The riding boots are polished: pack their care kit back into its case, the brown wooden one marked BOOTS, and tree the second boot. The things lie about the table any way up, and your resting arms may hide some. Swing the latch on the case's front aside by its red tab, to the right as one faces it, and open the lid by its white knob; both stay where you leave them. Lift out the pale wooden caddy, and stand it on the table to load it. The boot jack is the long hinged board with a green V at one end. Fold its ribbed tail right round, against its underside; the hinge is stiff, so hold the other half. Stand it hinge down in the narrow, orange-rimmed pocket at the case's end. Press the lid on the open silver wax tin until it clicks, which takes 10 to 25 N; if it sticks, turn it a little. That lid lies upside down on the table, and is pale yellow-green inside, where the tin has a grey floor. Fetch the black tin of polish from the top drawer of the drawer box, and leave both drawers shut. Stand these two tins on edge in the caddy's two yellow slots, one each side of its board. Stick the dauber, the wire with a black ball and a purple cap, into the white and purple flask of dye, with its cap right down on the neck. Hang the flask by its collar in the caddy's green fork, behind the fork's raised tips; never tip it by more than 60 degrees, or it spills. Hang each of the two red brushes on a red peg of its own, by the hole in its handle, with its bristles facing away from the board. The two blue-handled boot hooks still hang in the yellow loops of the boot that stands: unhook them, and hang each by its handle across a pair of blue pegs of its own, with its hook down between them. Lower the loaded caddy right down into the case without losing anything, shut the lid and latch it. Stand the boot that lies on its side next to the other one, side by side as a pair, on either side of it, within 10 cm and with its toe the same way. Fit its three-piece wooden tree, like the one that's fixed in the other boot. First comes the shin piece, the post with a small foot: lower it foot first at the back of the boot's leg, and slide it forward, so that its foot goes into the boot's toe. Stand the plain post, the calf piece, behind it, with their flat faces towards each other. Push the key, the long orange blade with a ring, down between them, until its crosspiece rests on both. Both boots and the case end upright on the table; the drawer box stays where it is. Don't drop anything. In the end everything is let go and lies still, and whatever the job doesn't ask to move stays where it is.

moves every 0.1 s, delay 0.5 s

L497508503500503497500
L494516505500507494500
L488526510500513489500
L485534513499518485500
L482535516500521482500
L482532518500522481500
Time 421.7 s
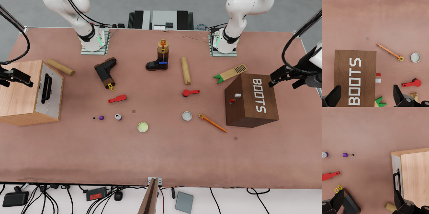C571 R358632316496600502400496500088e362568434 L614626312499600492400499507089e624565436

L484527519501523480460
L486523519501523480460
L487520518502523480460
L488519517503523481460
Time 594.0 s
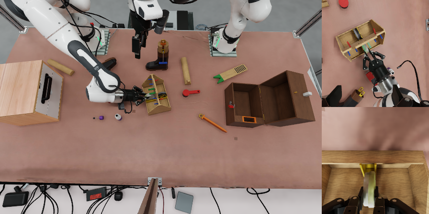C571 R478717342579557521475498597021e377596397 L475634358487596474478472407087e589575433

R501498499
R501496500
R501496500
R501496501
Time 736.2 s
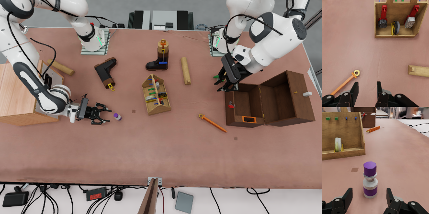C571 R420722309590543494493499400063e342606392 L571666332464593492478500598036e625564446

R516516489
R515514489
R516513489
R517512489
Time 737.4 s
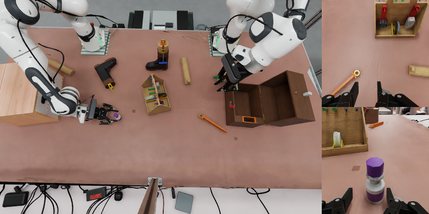C571 R428730311590544496495501400063e345611389 L571666332464593492478500598036e625564446

R506506494
R503504496
R501501497
R499498499
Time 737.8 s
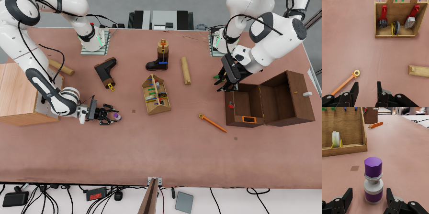C571 R429730310590544496495501400063e345612388 L571666332464593492478500598036e625564446

R499497500
R499497501
R499497502
R499497502
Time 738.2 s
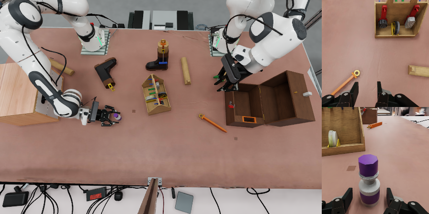C571 R431732308590543496495501400063e346615387 L571666332464593492478500598036e625564446

R499497502
R499498503
R499498503
R499498503
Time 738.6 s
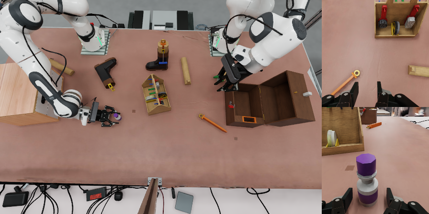C571 R431733308590542495495500400063e346615386 L571666332464593492478500598036e625564446

R499498503500500500460
R499498503500500500460
R499499503500500500460
R499499503500500500460
R499500503500500500466
R499500502500500500466
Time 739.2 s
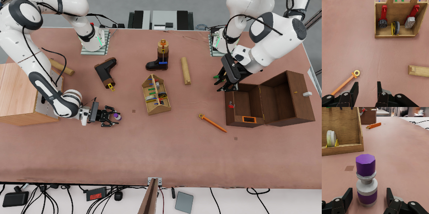C571 R431732307591542495494500400063e346615386 L571666332464593492478500598036e625564446

R499500501500500500466
hold
hold
hold
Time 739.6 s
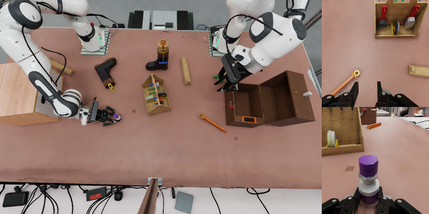C571 R431732308590542495494500400034e346614387 L571666332464593492478500598036e625564446

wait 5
R500489500
R501478500
R504465502
R507455506501499500490
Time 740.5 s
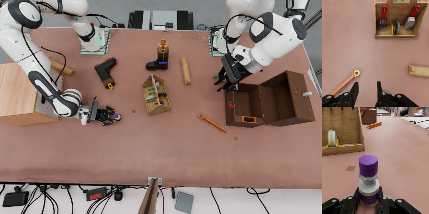C571 R430732308590543495494500400034e345614387 L571666332464593492478500598036e625564446

R517459516501497500490
R526467525502494500490
R527478526503494500490
R531485528503493500490
R534489529503492500490
R538489530503490501490
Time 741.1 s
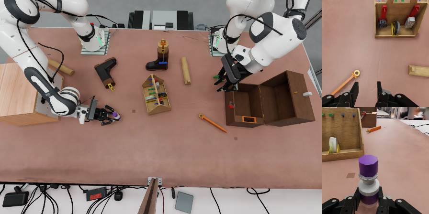C571 R431726308591542494494498400034e345610389 L571666332464593492478500598036e625564446

R529491522503492501490
R530490523502491502490
R530489524502490502490
R534488529502488502490
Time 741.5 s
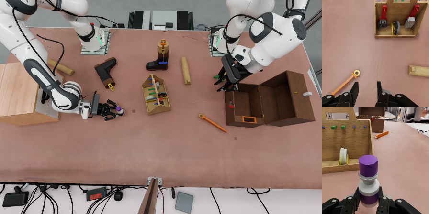C571 R439717315591542500501497400034e348603392 L571666332464593492478500598036e625564446

R527490524502490502490
R528489525503491502490
R529489526503492502490
R531489528502491502490
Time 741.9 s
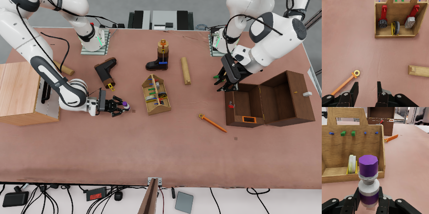C571 R449715322591541506508498400034e351602392 L571666332464593492478500598036e625564446

R526491523502493503490
R525493518502494503490
R522495513502496503490
R521496510502497503490
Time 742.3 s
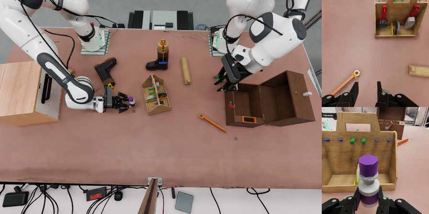C571 R457713329590541513515497401034e355600393 L571666332464593492478500598036e625564446

R519497508501498503490
R517498506501499503490
R515498503501499503490
R514498501502500503490
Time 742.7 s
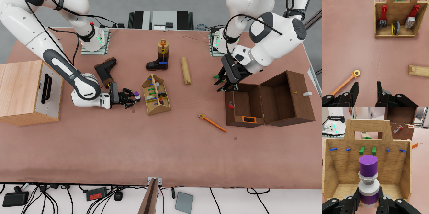C571 R466710337590540519522498402034e358599393 L571666332464593492478500598036e625564446

R514498500502500502490
R514498499
R515498498
R513498497
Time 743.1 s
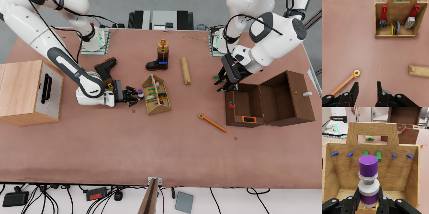C571 R471710340589541521524498403034e360599393 L571666332464593492478500598036e625564446

R511498496
R509498495
R508498494
R508498494
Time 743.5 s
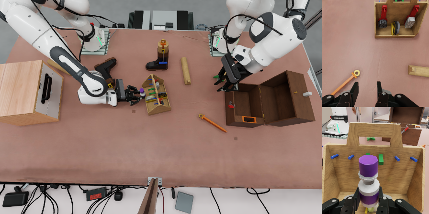C571 R473710341588542522525498403034e361599393 L571666332464593492478500598036e625564446

R508498494
R506498494
R504499495
R501501496
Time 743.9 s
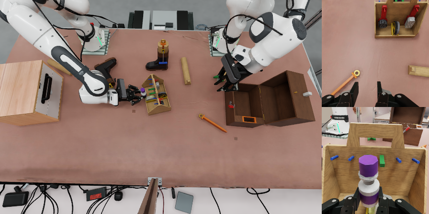C571 R474710342588542522525498403034e362599393 L571666332464593492478500598036e625564446

R499503498
R498503499
R498503500
hold
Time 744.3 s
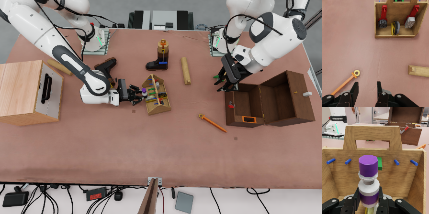C571 R476709341588542522524500403034e363599393 L571666332464593492478500598036e625564446

hold
hold
hold
hold
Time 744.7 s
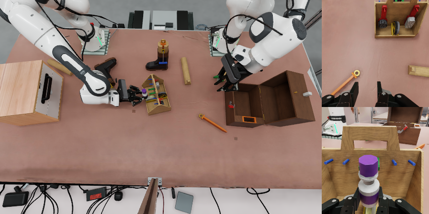C571 R476709340588543521524500403034e363599393 L571666332464593492478500598036e625564446

hold
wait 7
R505500502
R511500504
R516500505
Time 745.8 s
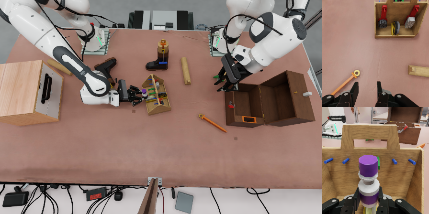C571 R476709340588542521524500403034e363599393 L571666332464593492478500598036e625564446

R521500505
R523500504
R523500502
R518500500500503501490
R516500500500503501490
R516500502500503501490
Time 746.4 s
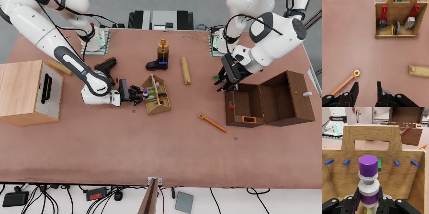C571 R478709342588542523525500403034e364599393 L571666332464593492478500598036e625564446

R515500502500503501490
R514500501501503501490
R511501501501503501490
R508501500501503501490
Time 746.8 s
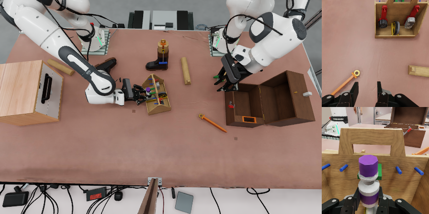C571 R482709343588542524526499404034e366600392 L571666332464593492478500598036e625564446

R506504499501503501490
R505506499501503501490
R505506499501503501490
R505505499500503501490
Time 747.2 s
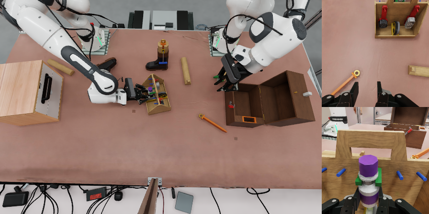C571 R486709343588542523526499404034e368601392 L571666332464593492478500598036e625564446

R504504499500503501490
R504502499
R504502499
R504502499
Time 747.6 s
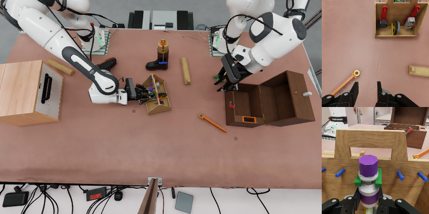C571 R486710344588542523526499403034e368602392 L571666332464593492478500598036e625564446

R503502499
R502502500
hold
hold
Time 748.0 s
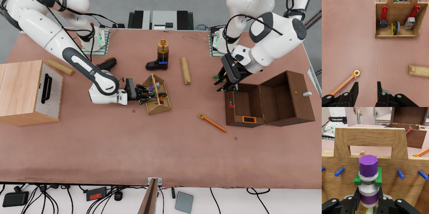C571 R486710344588541523526500403034e368602391 L571666332464593492478500598036e625564446

R498499499
R498499499
R498499499
R498499499
